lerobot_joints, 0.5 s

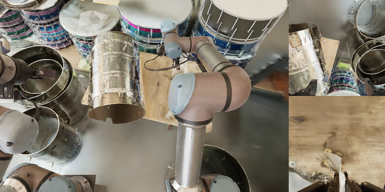R joints 93 -52 78 -110 -109 109, 684 -229 87, -9 -33 -94, 97 -25 0, 11. L joints 71 -127 113 -103 -81 -16, 373 360 433, 49 -1 -87, 1 100 -1, 87. Camera 4 -4 954, 48 -1 -88, -1 -100 1
{"right_j1.pos": 92.5, "right_j2.pos": -52.2, "right_j3.pos": 77.8, "right_j4.pos": -109.9, "right_j5.pos": -108.5, "right_j6.pos": 108.6, "right_grip.pos": 12, "left_j1.pos": 71.0, "left_j2.pos": -127.0, "left_j3.pos": 112.7, "left_j4.pos": -103.3, "left_j5.pos": -81.5, "left_j6.pos": -15.8, "left_grip.pos": 99}

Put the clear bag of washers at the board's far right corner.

{"right_j1.pos": 92.4, "right_j2.pos": -55.2, "right_j3.pos": 74.2, "right_j4.pos": -103.4, "right_j5.pos": -108.6, "right_j6.pos": 108.2, "right_grip.pos": 1, "left_j1.pos": 71.0, "left_j2.pos": -127.0, "left_j3.pos": 112.7, "left_j4.pos": -103.3, "left_j5.pos": -81.5, "left_j6.pos": -15.8, "left_grip.pos": 100}
